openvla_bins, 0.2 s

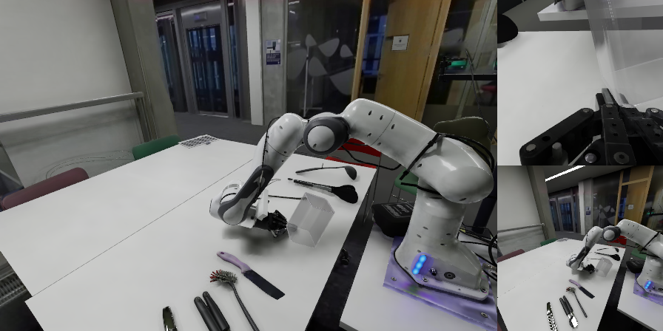R 181 254 975, 95 28 11, -9 62 -78, 3. Camera 657, -5 -91 -41

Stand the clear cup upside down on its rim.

123 113 122 124 128 124 57
